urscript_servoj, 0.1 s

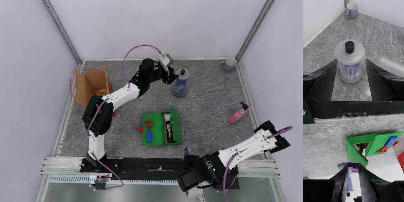R joints 114 62 51 -76 18 -66, 15 -137 147, 25 19 -95, -3 98 18, 17. L joints -35 113 86 19 25 3, 444 -94 234, 49 -86 -13, -87 -49 1, 50. Camera -153 -5 970, 50 4 -87, 2 -100 -4
servoj([1.9897, 1.0829, 0.8978, -1.3260, 0.3156, -1.1573]) # right
rq_move(204) # right
servoj([-0.6102, 1.9783, 1.5072, 0.3332, 0.4419, 0.0531]) # left
rq_move(107) # left

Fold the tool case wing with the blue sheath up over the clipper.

servoj([2.0096, 1.1039, 0.9396, -1.2917, 0.3352, -1.1476]) # right
rq_move(255) # right
servoj([-0.6107, 1.9830, 1.5077, 0.3358, 0.4372, 0.0548]) # left
rq_move(108) # left
